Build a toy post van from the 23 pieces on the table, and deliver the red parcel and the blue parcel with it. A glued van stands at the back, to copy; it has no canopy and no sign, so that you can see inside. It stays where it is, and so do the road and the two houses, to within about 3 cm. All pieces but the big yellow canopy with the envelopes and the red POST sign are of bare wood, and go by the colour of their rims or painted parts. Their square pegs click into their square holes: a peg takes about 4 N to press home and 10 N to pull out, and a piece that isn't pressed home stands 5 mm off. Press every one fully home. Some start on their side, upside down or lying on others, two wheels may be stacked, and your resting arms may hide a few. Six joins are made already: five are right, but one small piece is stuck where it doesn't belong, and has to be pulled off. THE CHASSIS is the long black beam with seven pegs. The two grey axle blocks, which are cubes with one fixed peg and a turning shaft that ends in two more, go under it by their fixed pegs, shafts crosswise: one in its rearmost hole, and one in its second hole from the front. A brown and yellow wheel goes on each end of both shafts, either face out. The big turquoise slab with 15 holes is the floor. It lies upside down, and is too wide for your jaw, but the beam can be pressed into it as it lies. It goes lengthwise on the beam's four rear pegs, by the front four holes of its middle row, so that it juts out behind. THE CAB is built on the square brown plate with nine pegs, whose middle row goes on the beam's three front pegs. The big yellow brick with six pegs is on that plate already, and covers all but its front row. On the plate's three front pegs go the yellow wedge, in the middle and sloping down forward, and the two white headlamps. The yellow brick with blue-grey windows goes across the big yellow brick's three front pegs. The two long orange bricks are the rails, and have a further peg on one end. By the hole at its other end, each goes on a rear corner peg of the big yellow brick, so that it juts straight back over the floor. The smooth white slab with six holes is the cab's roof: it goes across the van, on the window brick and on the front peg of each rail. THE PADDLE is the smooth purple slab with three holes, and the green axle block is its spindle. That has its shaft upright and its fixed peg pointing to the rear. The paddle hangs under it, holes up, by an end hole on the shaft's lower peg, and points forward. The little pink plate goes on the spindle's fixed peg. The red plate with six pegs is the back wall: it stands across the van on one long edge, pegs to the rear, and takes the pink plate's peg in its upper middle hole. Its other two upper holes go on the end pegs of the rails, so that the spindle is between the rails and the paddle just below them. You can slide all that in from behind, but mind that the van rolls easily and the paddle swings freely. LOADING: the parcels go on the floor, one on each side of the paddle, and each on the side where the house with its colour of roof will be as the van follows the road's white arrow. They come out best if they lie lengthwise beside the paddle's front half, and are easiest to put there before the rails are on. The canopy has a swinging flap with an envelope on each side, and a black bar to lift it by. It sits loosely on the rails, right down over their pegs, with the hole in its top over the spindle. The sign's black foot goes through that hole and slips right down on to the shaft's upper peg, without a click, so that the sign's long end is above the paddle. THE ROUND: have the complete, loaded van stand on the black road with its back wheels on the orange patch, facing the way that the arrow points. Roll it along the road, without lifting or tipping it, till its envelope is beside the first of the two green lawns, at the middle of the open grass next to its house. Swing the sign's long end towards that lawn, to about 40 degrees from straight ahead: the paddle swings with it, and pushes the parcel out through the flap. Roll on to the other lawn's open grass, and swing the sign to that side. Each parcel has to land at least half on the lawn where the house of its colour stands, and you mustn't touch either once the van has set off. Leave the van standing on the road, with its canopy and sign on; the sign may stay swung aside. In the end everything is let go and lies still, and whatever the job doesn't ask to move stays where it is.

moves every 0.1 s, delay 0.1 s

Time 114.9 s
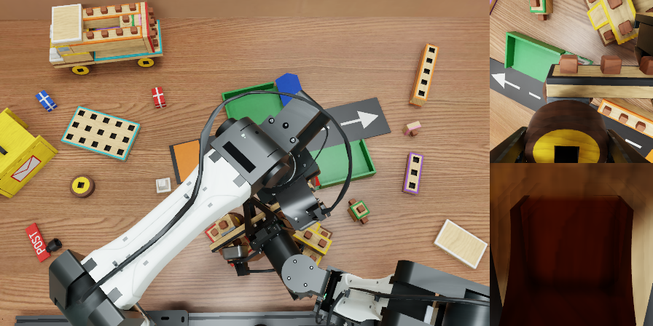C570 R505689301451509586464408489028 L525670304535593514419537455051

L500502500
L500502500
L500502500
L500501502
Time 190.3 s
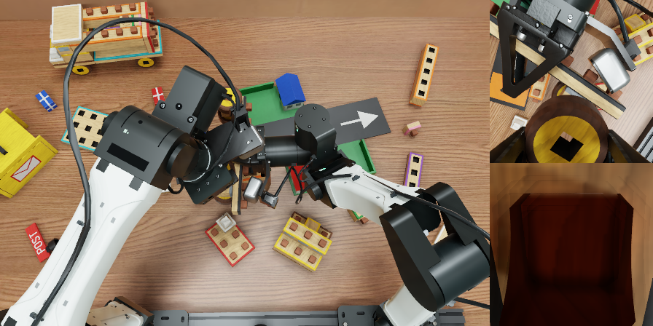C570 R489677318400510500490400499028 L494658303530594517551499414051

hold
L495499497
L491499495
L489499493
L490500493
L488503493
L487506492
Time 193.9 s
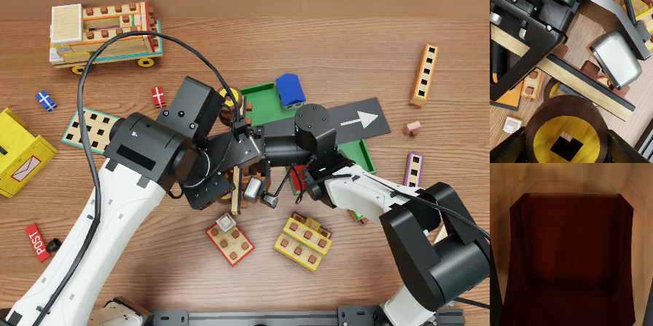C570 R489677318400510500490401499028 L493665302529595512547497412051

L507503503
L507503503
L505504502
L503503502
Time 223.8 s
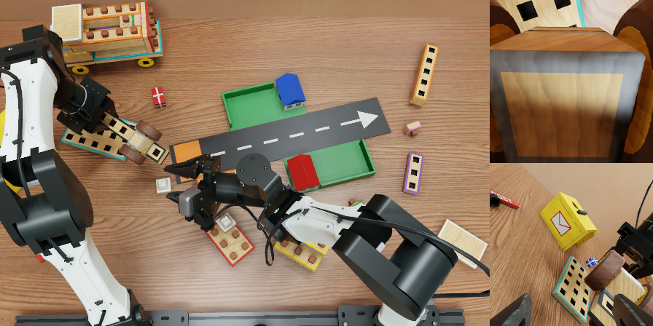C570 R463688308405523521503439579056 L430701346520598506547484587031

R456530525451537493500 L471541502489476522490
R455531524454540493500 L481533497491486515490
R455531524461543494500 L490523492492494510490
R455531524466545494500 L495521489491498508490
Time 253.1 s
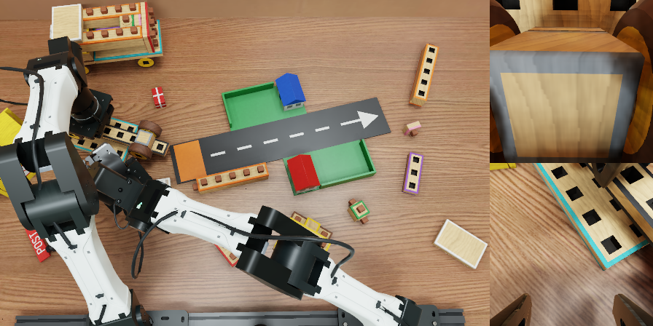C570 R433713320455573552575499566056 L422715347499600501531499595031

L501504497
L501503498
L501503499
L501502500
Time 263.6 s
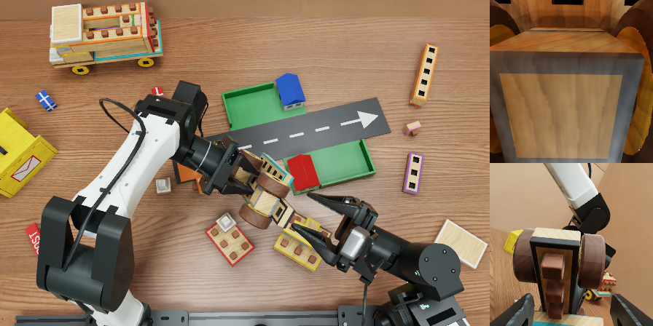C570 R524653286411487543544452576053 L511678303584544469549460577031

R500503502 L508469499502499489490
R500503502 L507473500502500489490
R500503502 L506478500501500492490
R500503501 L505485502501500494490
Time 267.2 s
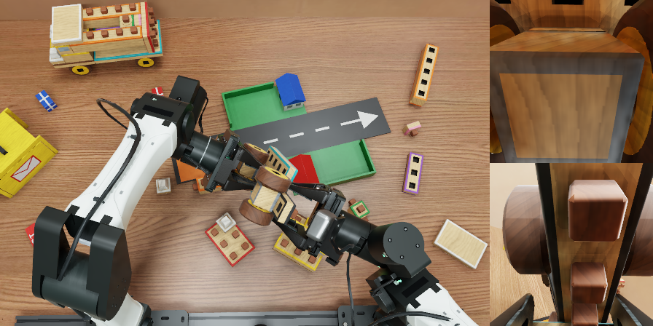C570 R513655292410489543543454578053 L513670303589536471544454577031

R500491501
R500493500
R500496499
hold
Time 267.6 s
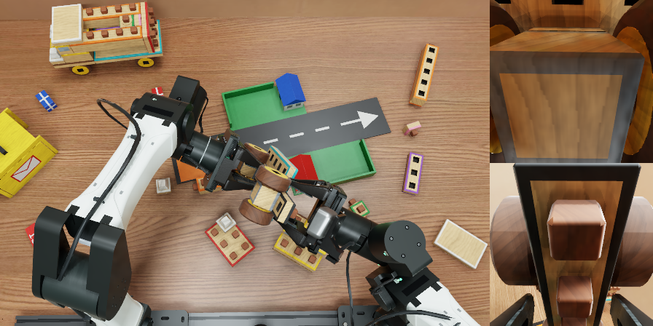C570 R513653292411488543544453577053 L513670303589535471544454577031

hold
hold
R500500500500500500460
R500500500500500500460
R500500500500500500469
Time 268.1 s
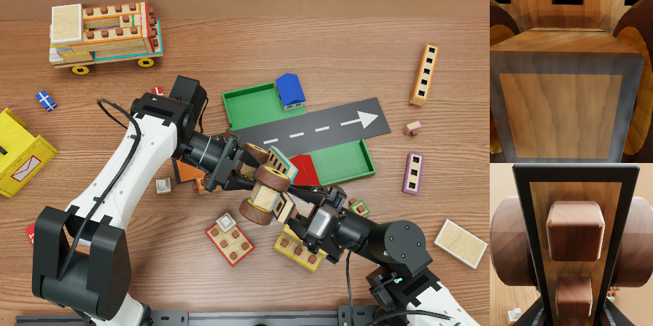C570 R513653292411488543544453577031 L513670303589535471544454577031

R500500500500500500470
R500500500500500500470
R500501500500500500470
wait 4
L499501500501500500531
L500501500501500500531
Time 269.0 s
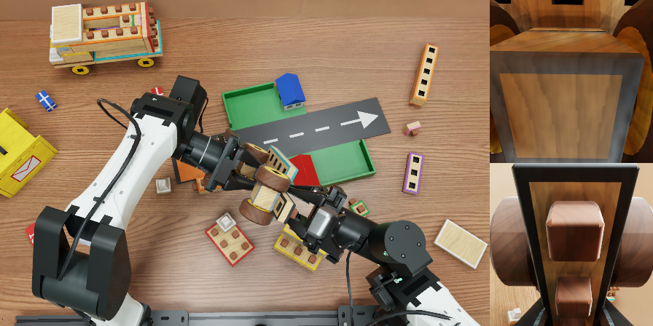C570 R513653292411488543544453577031 L513670303589535471544454577036

L499502500500500501524
R501498499 L499503500
R501498499 L499503500
R501498499 L499503500
R506500498499500500490 L492501502
R512503498497500500490 L485498504
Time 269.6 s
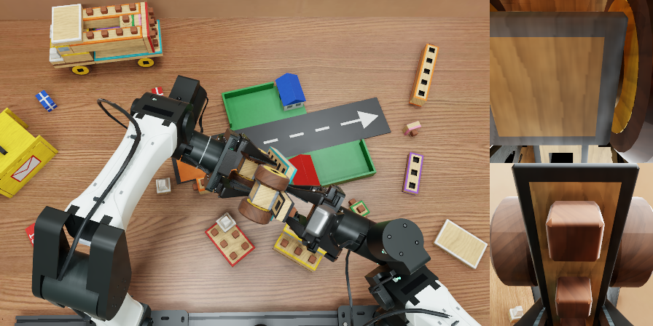C570 R513653293411489543543454577031 L513669302589534470544455578060

R507504510482500501490 L481497508
R499507524466500502490 L477500514504500500500
R488501539451502505490 L475506514509502503500
R482488548445506508490 L473509513515504505500
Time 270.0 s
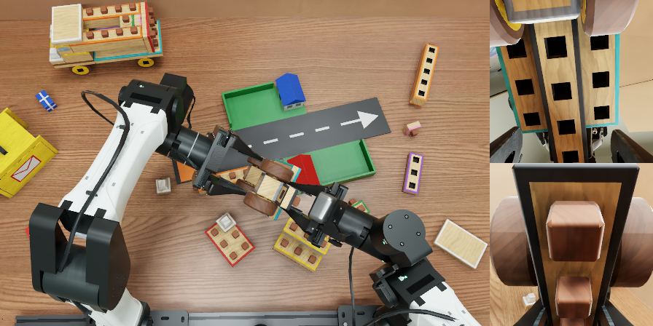C570 R514659299412506547545480587031 L507665304589535470544456578060

R479487552441511510490 L462516511527507513500
R480491554440515511490 L451523510536510520500
R480500551439519510490 L441527509542513527500
R481508549439523509490 L437523507546515532500
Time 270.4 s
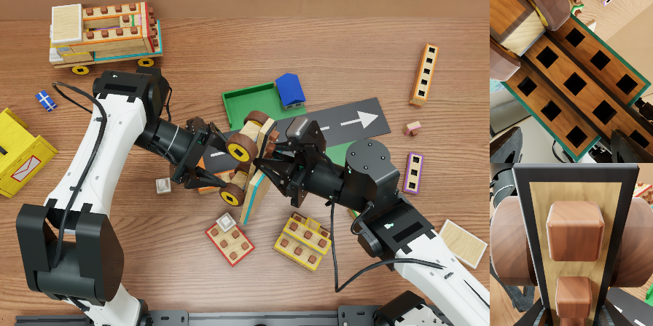C570 R507660315418534545556537574031 L495669308581554477556443560060

R482514546440527508490 L435524506546514536500
R483515543442530507490 L432528505542512539500
R484520538443533505490 L430533502535510542500
R485523534444535504490 L429534503531507544500
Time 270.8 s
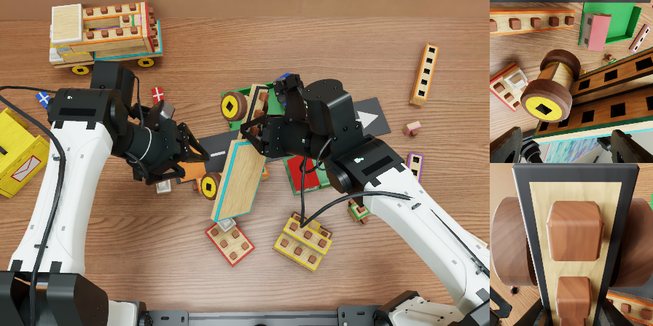C570 R503669330431562537571568518031 L477672312557582507580443520060

R487528529447539501490 L428533503527505546500
R489532524449541499490 L426531502525502547500
R492535518451544496490 L432528501519499543500
R494538514453546493490 L439525498514497539500
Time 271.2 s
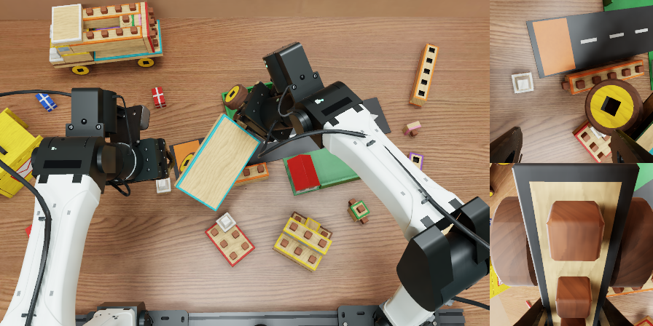C570 R501682338449584520570554452031 L459678315521590537597477501060

R498540509457548490490 L456520496506497527500
R500542505459548487490 L470516494500497517500
R501541500468541488490 L481512496498497510500
R500541500476534490490 L487511496498497507500
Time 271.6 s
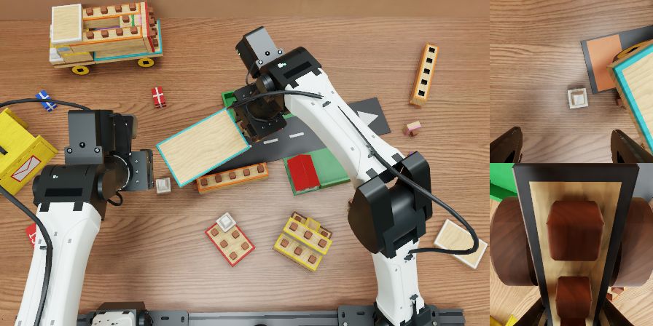C570 R503696341469595500542513410031 L451681315504590544600495500060

R499532497485522494490 L489511496498497505500
R498524496491513498490 L490511496498497504500
R497512495494506500490 L493508497498498503500
R498508493495503500490 L495504499
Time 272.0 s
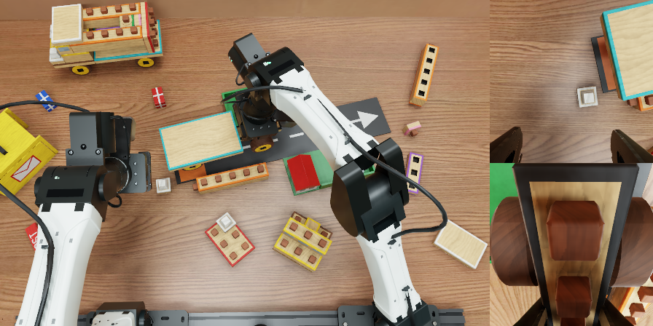C570 R503704342473596497526504403031 L449683314500591542600499502060

R499508490494501500490 L497502500
R499508490494501500490 L499502500
R499508490494500500490
R499508490494500500490
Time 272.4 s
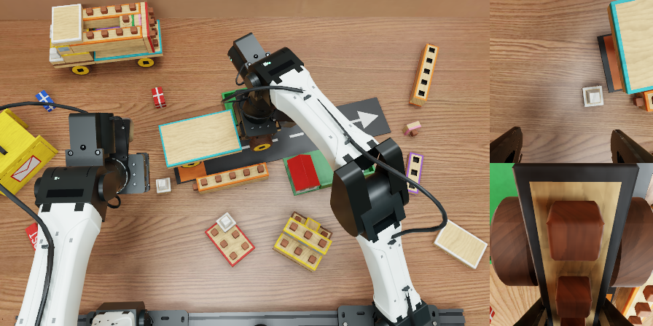C570 R503704342473596497524504403031 L448683314499591542600500503060

R499508490495500500490
R499507492495500500490
R499505494496500500490
R499502497
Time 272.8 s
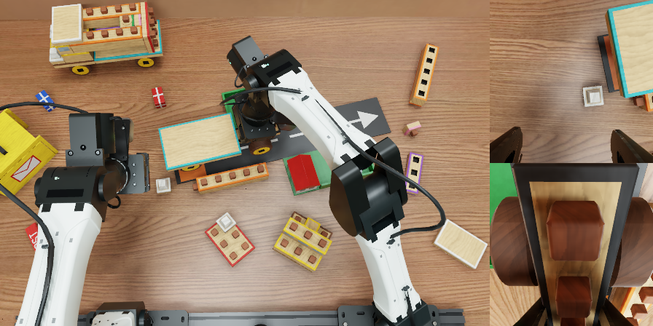C570 R503706340474596493524499403031 L448683314499591542600500503060

hold
R499497501
R500497501
R500497502
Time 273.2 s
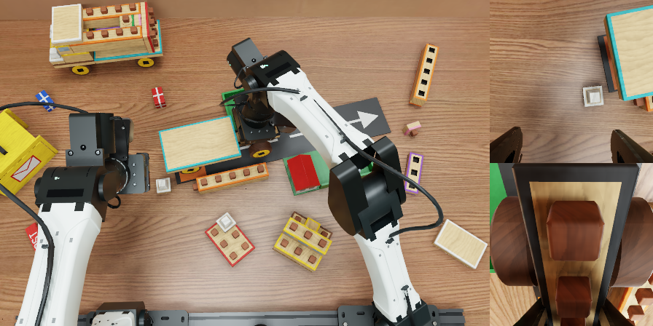C570 R502707340474596492524499403031 L448683314499591542600500503060

R500497501
R500497501
R500498501
R500497502
R500498501
R500501503502500501490
R500503505502500502490
R501506504
R501506502501500502490
R502507500
R503507499
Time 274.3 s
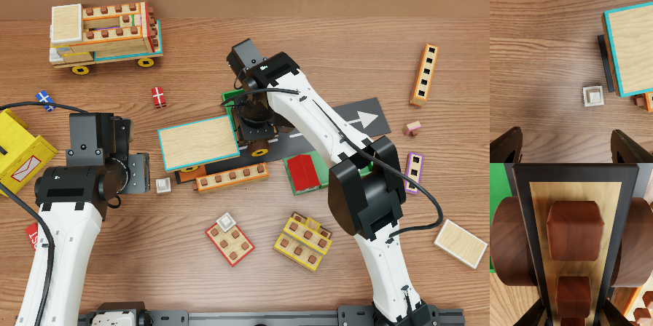C570 R502709340472596493524500403031 L448683314499591542600500503060

R503504500
R502502501
R502501501
R502502501
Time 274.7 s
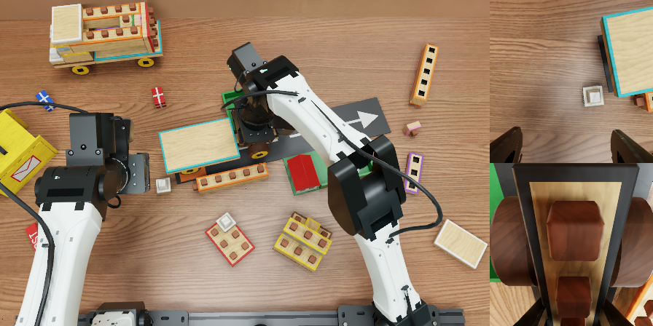C570 R502710340472596493524500403031 L448683314499591542600500503060

R502501500
R502500501
R502500500
R502500500
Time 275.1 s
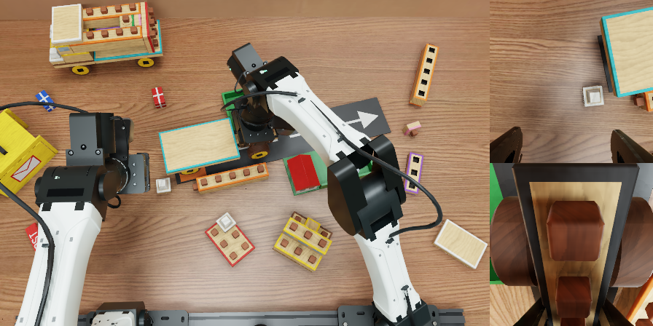C570 R502710340472596493524500403031 L448683314499591542600500503060

R503500500
R503500500
R504500501
R504500501
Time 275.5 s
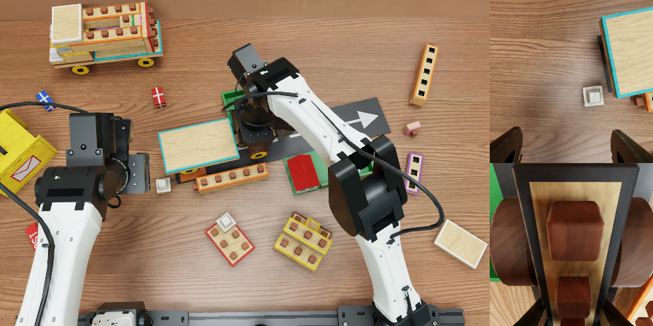C570 R501710340471595493524501403031 L448683314499591542600500503060

R503500501
R503500501
hold
hold
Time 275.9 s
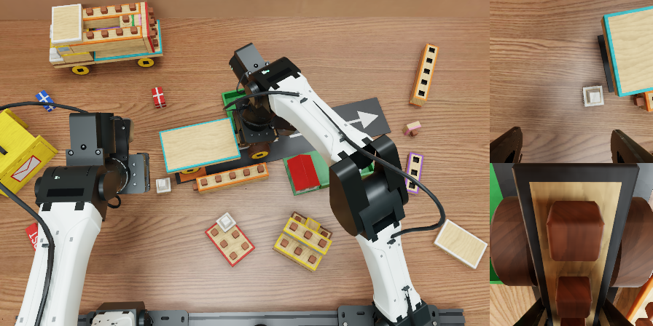C570 R502710340471595493524501403031 L448683314499591542600500503060

hold
hold
R500500500500499499532
R500500500500499499532
R500500500500500499525
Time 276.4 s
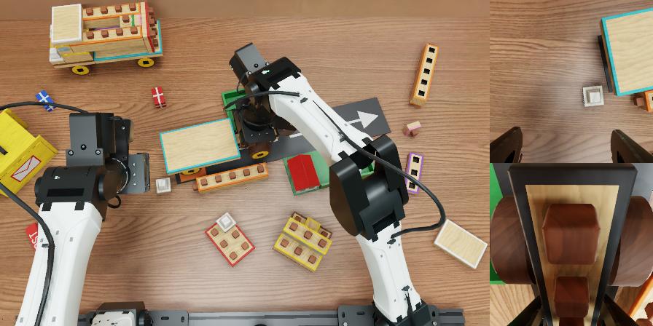C570 R502710340471595493525501403061 L448683314499591542600500503060

hold
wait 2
R502492501
R504485502
R505478504
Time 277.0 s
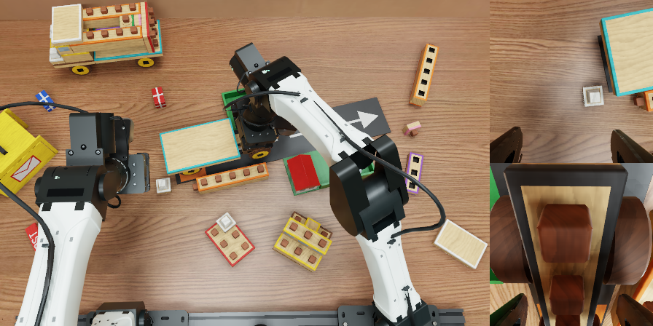C570 R503709339472596492525499403061 L448683314499591542600500503060

R506474506
R506476504503498501500
R505477503504497501500
R510479489507482500500
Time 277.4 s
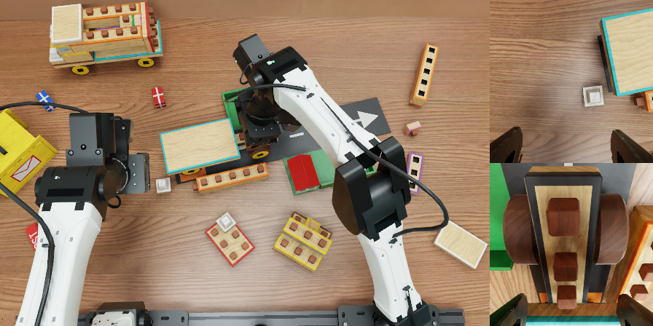C570 R505704340472596491525499403061 L448683314499591542600500503060

R516480479511469499500
R524484463514453498500
R527490455516442496500
R527495451517434495495
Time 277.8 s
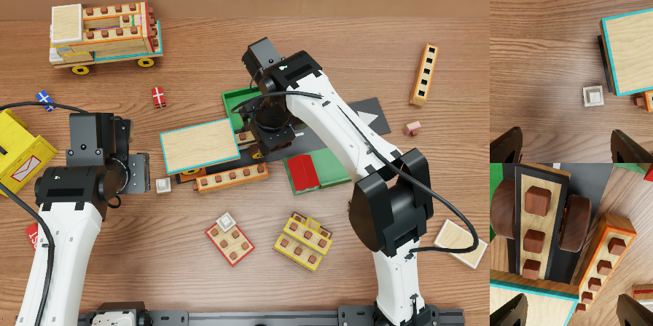C570 R511697329475597492557508418061 L448683314499591542600500503060

R527497450517430494495
R526497450516428494500
R527497451515427494500
R527498452514426494500
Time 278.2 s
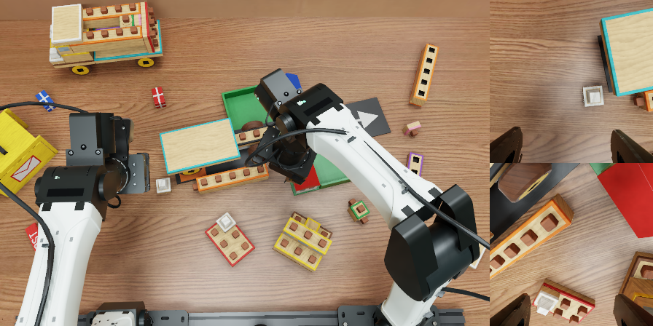C570 R520694311484598492596513475057 L448683314499591542600500503060

R528499452513426494500
R528499451511426493500
R529499451510426492500
R526504456508433492500
